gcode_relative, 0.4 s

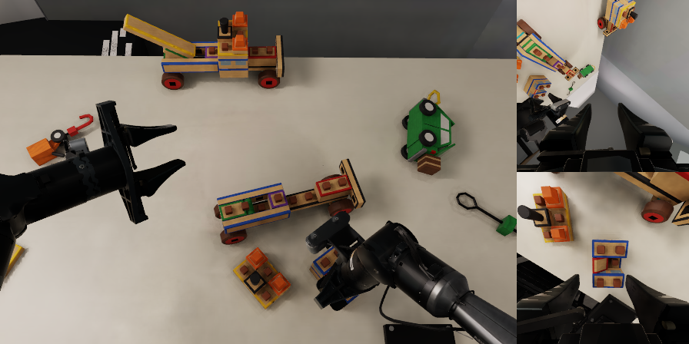R 172 -157 96, 5 3 -100, 59 -81 0, 76. L 303 121 329, 54 -78 -32, 67 16 72, 45. Camera 9 5 865, 43 -1 -90, 0 -100 1

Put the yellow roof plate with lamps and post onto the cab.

T1 G91 G1 X4.7 Y97.1 Z-22.9 A12.3 B-14.1 C1.3 S77.5
T2 G91 G1 X0.0 Y0.0 Z0.0 A0.0 B0.0 C0.0 S45.9
